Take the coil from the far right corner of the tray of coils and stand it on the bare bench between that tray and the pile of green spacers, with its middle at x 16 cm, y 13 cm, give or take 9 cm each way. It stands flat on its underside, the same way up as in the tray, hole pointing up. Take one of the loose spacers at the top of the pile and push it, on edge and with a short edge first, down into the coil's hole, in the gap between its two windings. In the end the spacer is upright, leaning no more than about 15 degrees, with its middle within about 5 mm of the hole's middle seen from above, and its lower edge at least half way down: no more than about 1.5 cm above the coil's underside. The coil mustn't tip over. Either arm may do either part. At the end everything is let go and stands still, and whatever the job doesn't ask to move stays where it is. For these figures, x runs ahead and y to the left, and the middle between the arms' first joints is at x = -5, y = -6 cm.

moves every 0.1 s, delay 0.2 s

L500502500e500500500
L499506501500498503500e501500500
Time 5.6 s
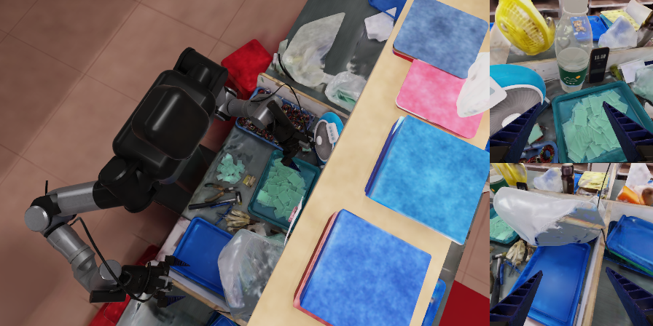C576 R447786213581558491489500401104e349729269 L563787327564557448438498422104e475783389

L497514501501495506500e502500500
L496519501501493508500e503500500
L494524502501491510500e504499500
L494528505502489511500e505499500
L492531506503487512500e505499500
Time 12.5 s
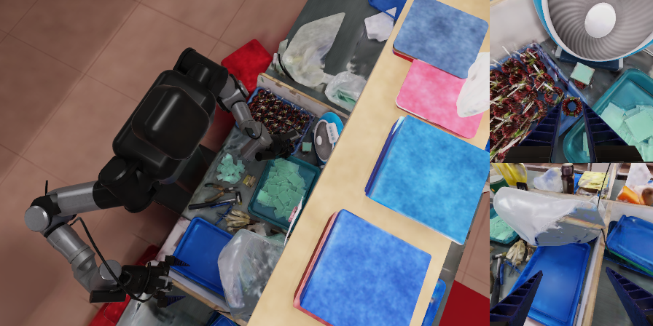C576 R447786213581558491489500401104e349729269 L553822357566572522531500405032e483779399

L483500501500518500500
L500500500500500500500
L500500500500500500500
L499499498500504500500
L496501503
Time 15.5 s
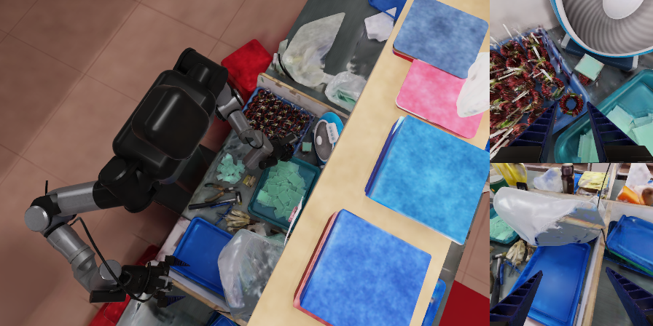C576 R447786213581558491489500401104e349729269 L553832357560572535551500414051e480782388

L500507501
L499508501
L499508500
L499506500e505498505
L499505500e507498505
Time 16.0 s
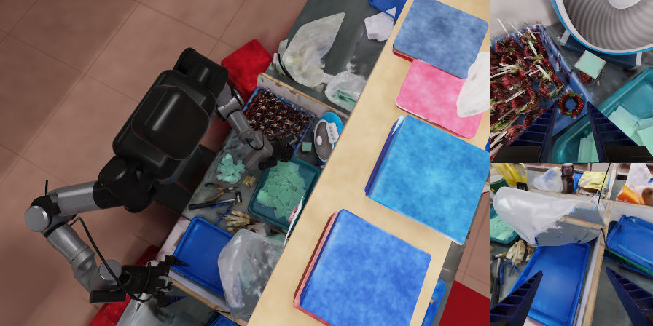C576 R447786213581558491489500401104e349729269 L554835357560572535551500414051e480782388

L501504501
L500504501500500500480
L499503501500500500480
L499502501500500500488
L499502501500500500490
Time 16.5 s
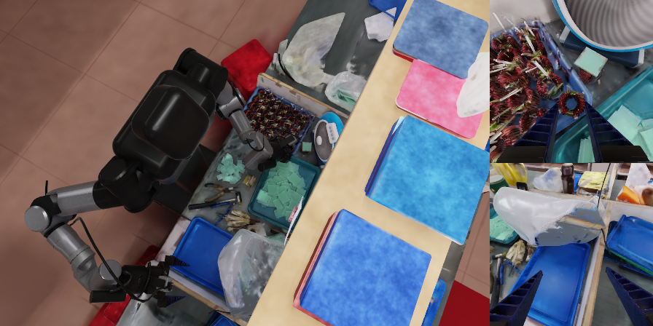C576 R447786213581558491489500401104e349729269 L554837357560572535551500414042e482782390

L499502501500500500490
L499502501500500500490
L500500500
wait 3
L500478501500508500490
L500457501500516500490
L497459499499519499490
L492474498499519499490
L487488499500519499490e483495531
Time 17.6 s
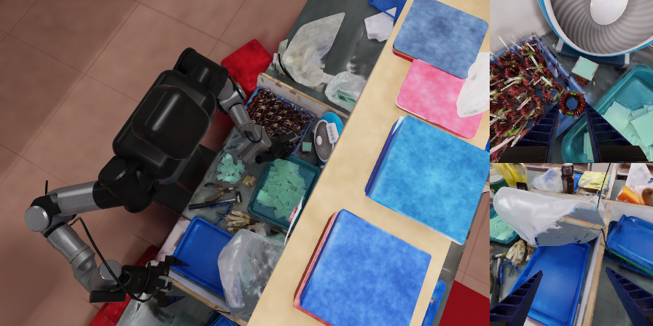C576 R447786213581558491489500401104e349729269 L553825357565572524534500406042e481780398

L485493498499519499490e480493532
L482498500499518500490
L483498500500519500490
L482500499500519500490
L483499499500519500490
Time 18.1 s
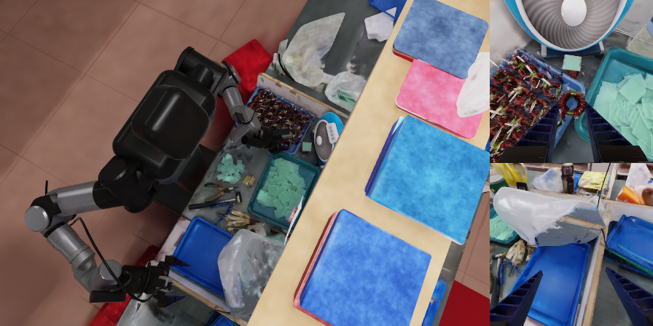C576 R447786213581558491489500401104e349729269 L545822356569572500500500400042e476774416

L482500499500519500490
L483499499499519499490
L482500499499519500490
L482500500500519500490
L482499499500519500490
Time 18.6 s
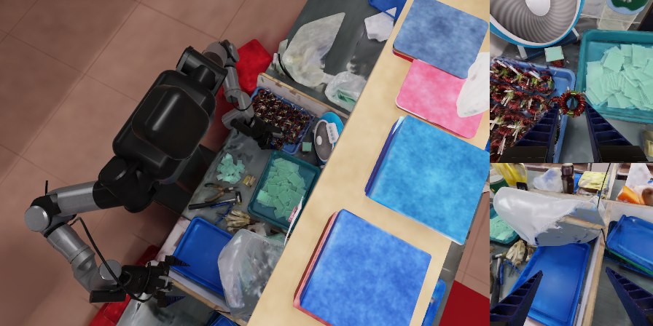C576 R447786213581558491489500401104e349729269 L536823356564572474462500407042e475759434

L482500499500519500490
L482499499500519500490
L482500500500519500490
L483500499500519500490
L483501501500519499490
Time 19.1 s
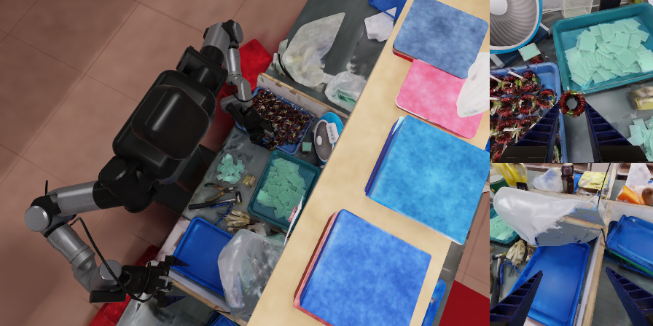C576 R447786213581558491489500401104e349729269 L527823355553572455435499424042e480744444

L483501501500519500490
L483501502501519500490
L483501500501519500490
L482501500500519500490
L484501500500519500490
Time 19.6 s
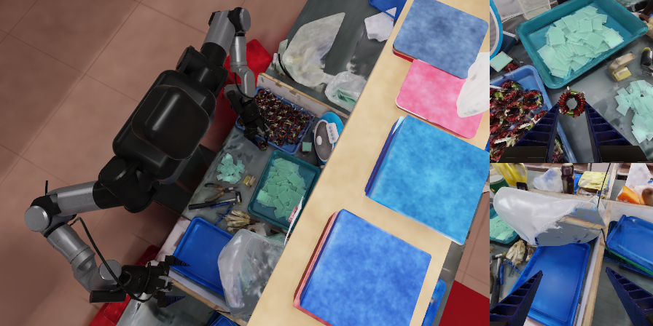C576 R447786213581558491489500401104e349729269 L518823355534572440413500451041e487730447

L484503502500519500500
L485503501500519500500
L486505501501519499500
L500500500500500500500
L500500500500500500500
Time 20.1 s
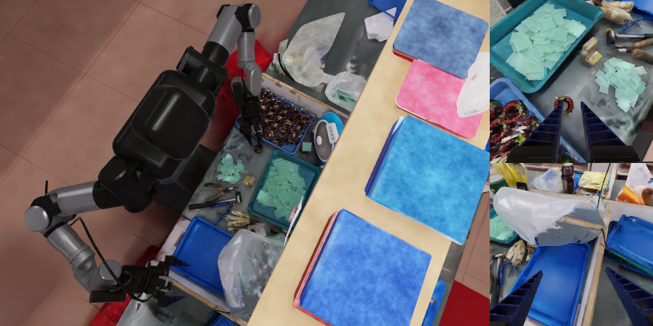C576 R447786213581558491489500401104e349729269 L510824355511572431401500484031e495722446

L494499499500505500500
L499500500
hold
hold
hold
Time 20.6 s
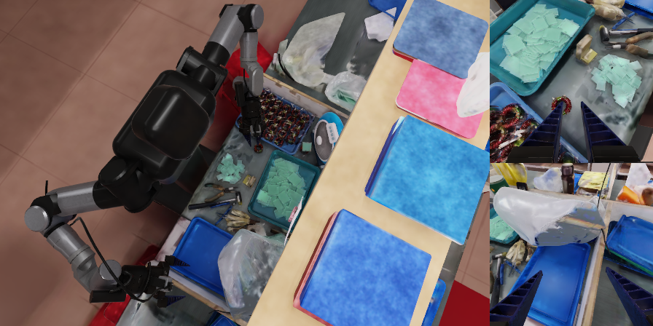C576 R447786213581558491489500401104e349729269 L510824355511572432401500484031e497722445

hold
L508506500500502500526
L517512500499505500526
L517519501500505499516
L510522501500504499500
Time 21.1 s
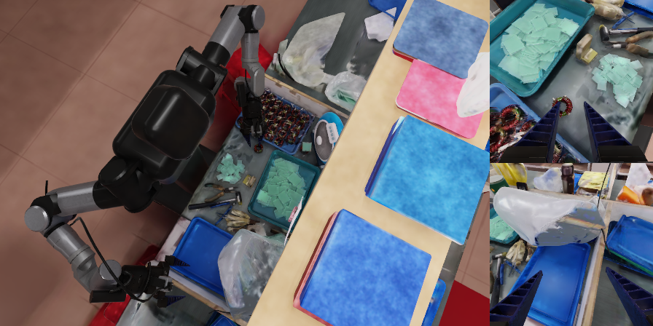C576 R447786213581558491489500401104e349729269 L512826355508572431401499488054e499723443

L504519499500503501500
L503516500500502500500
L502513499
L499511500500501500500
L500509500
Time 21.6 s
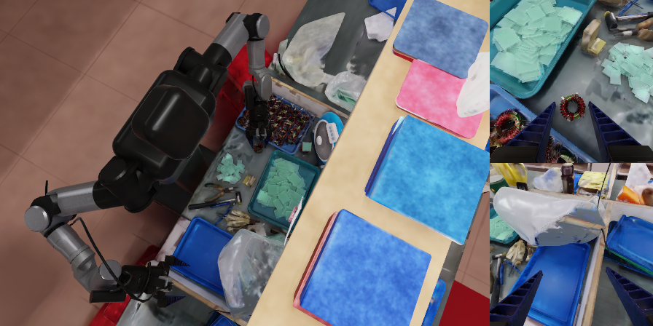C576 R447786213581558491489500401104e349729269 L516836355506572431400500492057e503729440

L500507499500502500500
L500506499
L500506499
L499506499
L499505500
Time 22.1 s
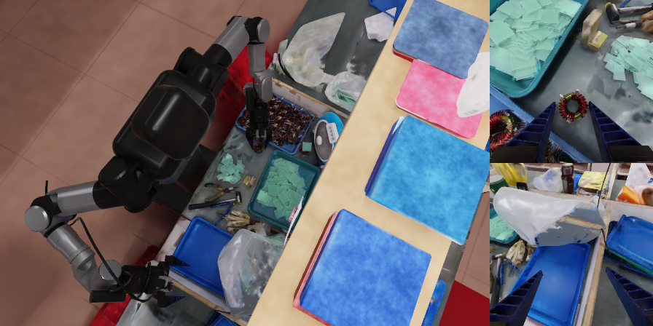C576 R447786213581558491489500401104e349729269 L516839355504572431400500494057e503732439

L499503499500501500474
L499501499500501500474
L500500499499501500485
L500499499499500500490
L500500499500500500490
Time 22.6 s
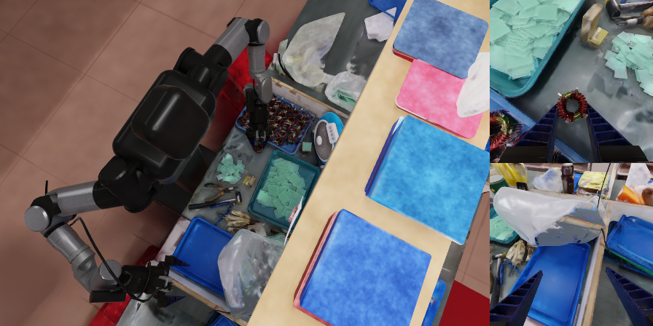C576 R447786213581558491489500401104e349729269 L515841355503572431400500495042e503733439

L500500499500500500490
hold
hold
hold
hold
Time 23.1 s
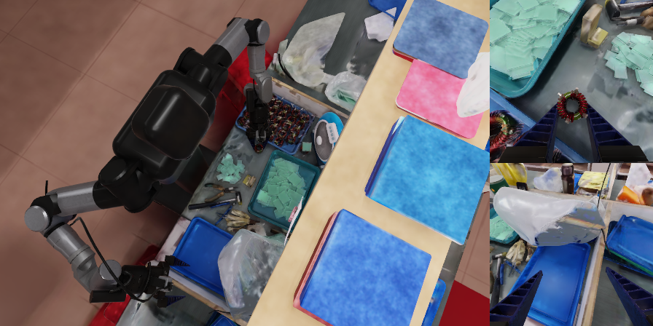C576 R447786213581558491489500401104e349729269 L516841355504572431400500495042e504732438

L498494499500508500490
L497487499500516500490
L500490498500519499490
L498496497500519500490
L497499497501519500490
L498500496501519499490
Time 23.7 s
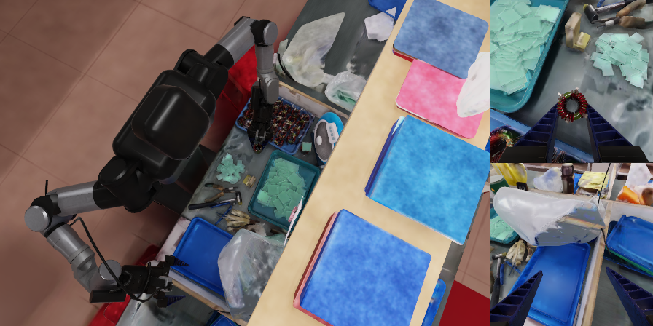C576 R447786213581558491489500401104e349729269 L513837354485571431402499520042e512728433

L498500495500519499490
L497500496500518499490
L498500496500518499490
L497500496500519500490
L498500495500518500490
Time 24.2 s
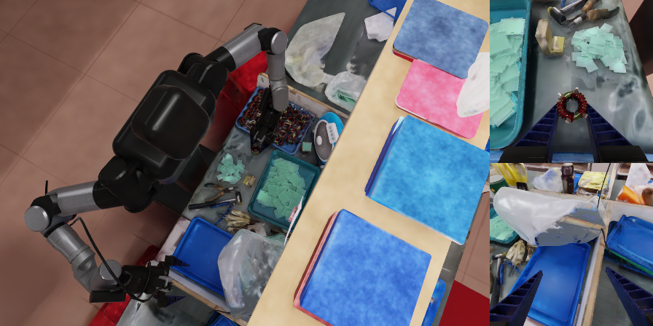C576 R447786213581558491489500401104e349729269 L510837352463572441415500553042e520728424

L498500495500518499490
L498499496500519499490
L498499496500519500490
L498500495500518500490
L498500495500518499490
